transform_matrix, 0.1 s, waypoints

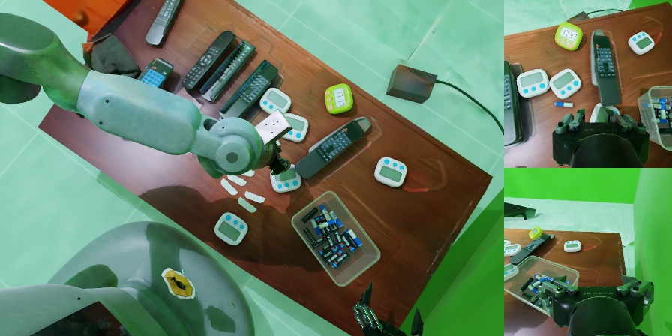R 420 -320 146, 78 24 -58, 28 -96 -3, 103. L 480 49 84, 35 -17 -92, -22 -97 9, 35. Camera 282 -40 1012, 13 13 -98, 70 -71 0
right matrix: 0.559 0.277 0.782 0.420 0.138 -0.961 0.241 -0.320 0.817 -0.027 -0.576 0.146; gripper: 0.103
left matrix: 0.909 -0.224 0.350 0.480 -0.175 -0.970 -0.167 0.049 0.377 0.090 -0.922 0.084; gripper: 0.035

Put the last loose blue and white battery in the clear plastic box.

left matrix: 0.909 -0.237 0.343 0.488 -0.178 -0.964 -0.196 0.077 0.378 0.117 -0.918 0.074
